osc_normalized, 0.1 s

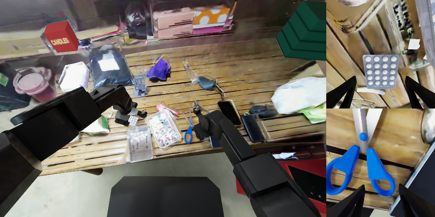R 470 -176 22, 0 1 -100, 43 -91 -1, 54. L 555 194 21, 0 -1 -100, -96 26 0, 79. Base. Camera 219 21 700, 51 0 -86, 1 -100 1

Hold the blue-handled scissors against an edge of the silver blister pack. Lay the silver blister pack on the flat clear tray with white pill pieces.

[0.002, 0.001, -0.003, 0.002, -0.003, 0.003, -0.10, 0.003, 0.003, -0.003, -0.002, -0.004, 0.001, -0.59, 0.000, 0.000, 0.000]
